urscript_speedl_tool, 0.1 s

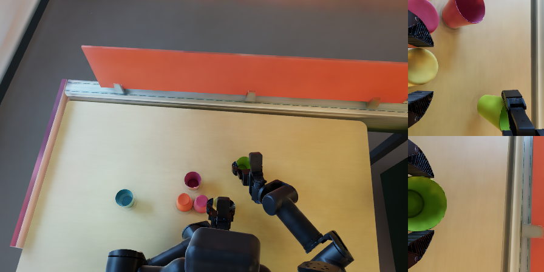R 196 1387 497, -11 71 70, 99 6 10, 76. L 87 1407 328, 5 71 71, 100 0 -7, 65. Camera 1495, 1 91 41, 100 -1 0

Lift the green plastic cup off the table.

speedl(in_tool([0.007, -0.081, -0.171, 0.45, 0.01, 0.65]), a=5) # right
rq_move(103) # right
speedl(in_tool([0.058, -0.015, -0.101, -0.20, -0.08, -0.26]), a=5) # left
rq_move(97) # left
